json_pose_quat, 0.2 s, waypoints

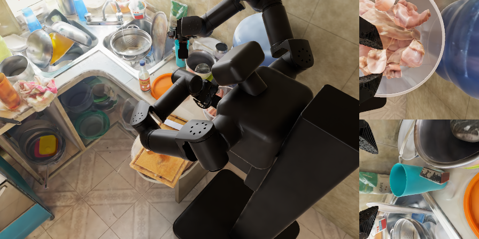R 612 -337 217, 47 -50 -73, 73 68 0, 90. L 190 -186 91, -24 -50 -83, -97 4 25, 44. Camera -212 580 1222, 39 -42 -82, -74 -68 0
{"right": {"position": [0.612, -0.337, 0.217], "rotation": [0.338, 0.370, 0.853, -0.145], "gripper": 0.090}, "left": {"position": [0.190, -0.186, 0.091], "rotation": [0.274, 0.685, -0.668, 0.095], "gripper": 0.044}}

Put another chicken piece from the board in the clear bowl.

{"left": {"position": [0.191, -0.182, 0.100], "rotation": [0.272, 0.688, -0.667, 0.095], "gripper": 0.068}}
